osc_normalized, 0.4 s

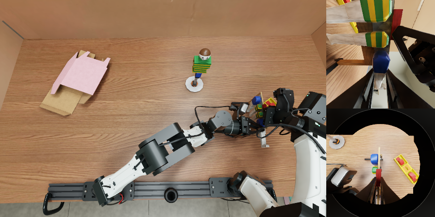R 271 -369 144, 57 -3 -82, -5 -100 0, 11. L 206 -342 114, -12 -99 0, 0 0 100, 25. Camera 55 32 784, 35 -1 -94, -3 -100 0

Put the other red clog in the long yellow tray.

[0.001, -0.002, 0.001, 0.000, 0.000, 0.000, 1.00, -0.001, -0.039, 0.001, -0.005, 0.003, -0.002, 0.61]
